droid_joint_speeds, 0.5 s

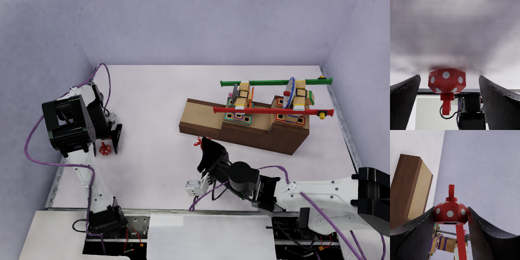R joints 71 77 27 38 23 -87, 219 17 180, 67 72 -18, 10 16 98, 42. L joints 16 129 93 -75 -3 10, 280 406 10, -38 -5 -93, 9 -100 1, 81. Camera -110 32 836, 51 2 -86, 1 -100 -2

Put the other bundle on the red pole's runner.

[0.00, 0.00, 0.00, 0.00, 0.00, 0.00, 1.00, 0.00, 0.00, 0.00, 0.00, -0.01, -0.01, 0.02]
